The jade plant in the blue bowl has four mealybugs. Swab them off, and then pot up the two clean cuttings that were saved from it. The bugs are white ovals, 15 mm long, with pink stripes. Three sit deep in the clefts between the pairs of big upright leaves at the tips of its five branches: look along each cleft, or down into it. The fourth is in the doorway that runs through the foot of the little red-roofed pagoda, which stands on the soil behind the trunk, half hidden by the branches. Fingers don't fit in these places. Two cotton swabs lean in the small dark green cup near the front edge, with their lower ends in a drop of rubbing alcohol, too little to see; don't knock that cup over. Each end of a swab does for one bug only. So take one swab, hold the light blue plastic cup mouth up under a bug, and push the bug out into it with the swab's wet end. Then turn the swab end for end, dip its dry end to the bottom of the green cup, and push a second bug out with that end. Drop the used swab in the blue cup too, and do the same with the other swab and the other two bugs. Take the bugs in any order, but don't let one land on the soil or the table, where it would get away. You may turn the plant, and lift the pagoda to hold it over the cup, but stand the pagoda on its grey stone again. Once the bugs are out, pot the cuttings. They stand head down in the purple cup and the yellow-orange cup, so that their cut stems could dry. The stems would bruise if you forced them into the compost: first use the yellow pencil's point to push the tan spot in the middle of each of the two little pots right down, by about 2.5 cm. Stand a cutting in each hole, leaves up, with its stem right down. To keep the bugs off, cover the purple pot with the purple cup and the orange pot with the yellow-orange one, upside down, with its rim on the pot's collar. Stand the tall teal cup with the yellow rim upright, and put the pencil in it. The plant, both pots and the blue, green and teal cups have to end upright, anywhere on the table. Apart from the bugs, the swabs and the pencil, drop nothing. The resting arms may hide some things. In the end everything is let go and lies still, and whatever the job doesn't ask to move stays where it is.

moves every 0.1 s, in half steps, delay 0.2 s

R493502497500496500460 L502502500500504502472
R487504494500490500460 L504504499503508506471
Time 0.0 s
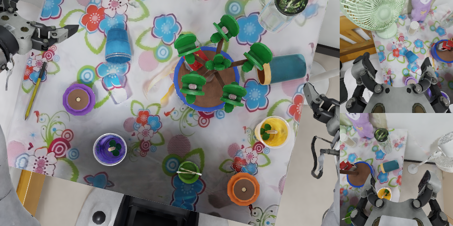C587 R592659273510558581599500488121e571655152 L452655310542558570587499450121e434651196

R475510484500480500460 L508512497506516509481
R468514477502474500460 L510518496506522513500e450490494
R460520470502468500460 L509524494507528517500e434484495
R454524467500464500460 L511524492510532521500
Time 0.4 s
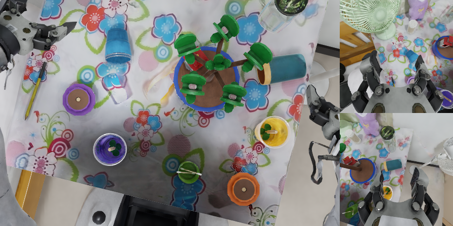C587 R586661271499557582600500501063e573654148 L453656310545558568581505442093e430650196

R454524467500462500465 L513526492510532521500
R454524467500462500479 L513526494510532521500e432474505
R456528467498462498492 L513526496508530521500e422468509
R454528465498462498500 L509530492508532523500
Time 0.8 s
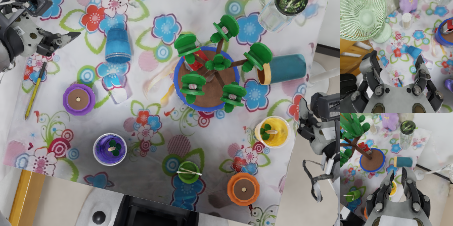C587 R575664265476556579596501529013e578652141 L457660309552559562563521426093e420647197

R452528466497462494500 L513528492510534521500
R447530464495464493500 L511524494510532521500e446466519
R445528465492464491500 L513522496510530521500e437458525
R445526465492462489500 L511526492508532523500
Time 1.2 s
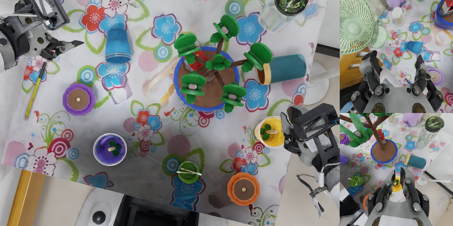C587 R565669258457558570585499553013e584649139 L459665308556563553541535416093e409642200

R446524467492462489500 L513528492508532521500
R446526467492464487500 L511522496509532519500e453454534
R443526465491466483500e555482525 L511524494510532521500e448442539
R443526465489466482500e556482533 L507526495510532523500
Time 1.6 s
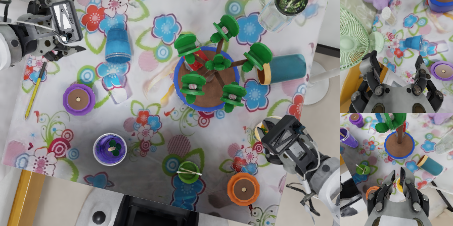C587 R553674251446565553568496573013e591647141 L462670306558568545515545412093e400634205

R445524463488468478500 L513524494510532521500
R443522465488470478500 L513522494510532521500e471448545
R437520466488470478500e526496560 L513522494510532521500e472442549
R438520468488472476500e528494570 L507524495510534523500
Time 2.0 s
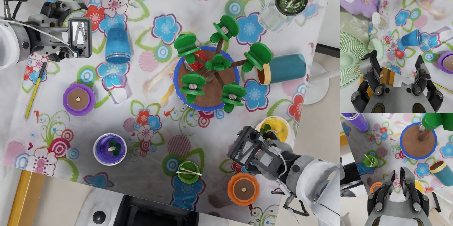C587 R542680243447578534549495587013e597646148 L465675305558573537489552415093e393625212

R444522467487472472500 L509524494510534521500
R442520467487474474500 L511522496510532521500
R436518470485478474500e495500592 L512522498510530521500e501466542
R436520468485480472500e529466633 L514520498510532521500e501464542
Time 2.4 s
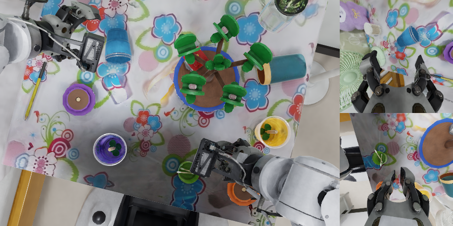C587 R531685236458589517532497595013e600645163 L466680304554579529461554425093e391617221

R446520471486478468500 L508520497510532523500
R459522474488478467500 L512518498511530518500
R476512492496486478500 L510512498506518511500
R479508495497488484500e486458584 L510514496506520511500
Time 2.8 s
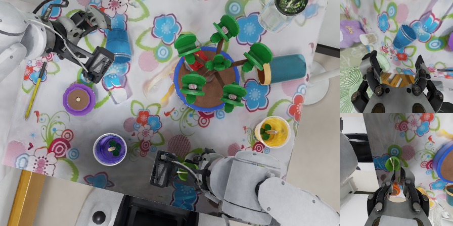C587 R520689229472596502521504598013e601641183 L468684303548584524441552439093e392613227

R474512488493490483500e476456585 L511516496509528517500e511482531
R481508495498492488500 L510512496504518511500e508482525
R490502502501494494500 L508510499506520511500
R496502499e497472531 L508518499509528517500
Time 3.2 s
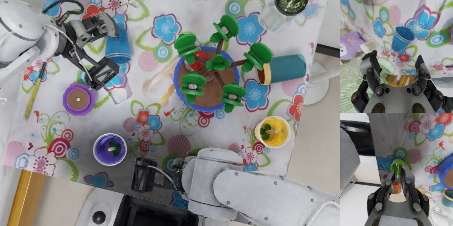C587 R514692226485599497513505599013e599632202 L470687302543588521426548453093e394611232

R496502499e502464536 L513520496509530519500
R503500506 L514516498509524515500
R503500506 L510512498506520511500
Re502472524 L508512497504518511500
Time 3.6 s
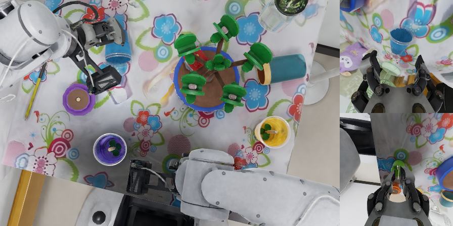C587 R514692226486599496512505599013e598627207 L472691302537591519414541471093e397610236

Re503462530 L508510499506518511500
R505498505 L508510499506516509500
R503500504 L506510497503512508500e509486517
Re498470523 L504508499503510508500e509484517
